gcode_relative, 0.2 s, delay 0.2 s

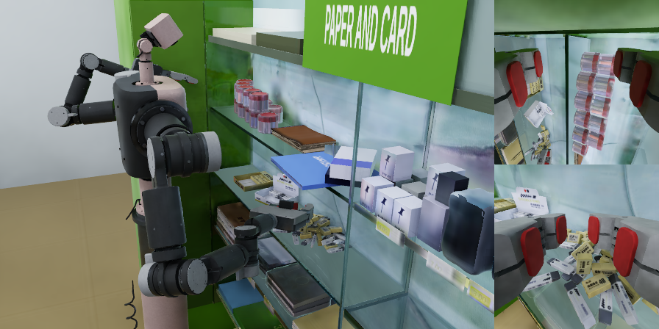R 462 -140 91, 75 61 -25, 64 -77 2, 36. L 260 506 372, 92 4 -38, 38 0 92, 106. Camera -225 -1331 744, 35 87 -34, 93 -38 0

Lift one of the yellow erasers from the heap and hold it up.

T1 G91 G1 X0.0 Y-4.0 Z-11.4 A0.3 B0.0 C0.8 S44.4
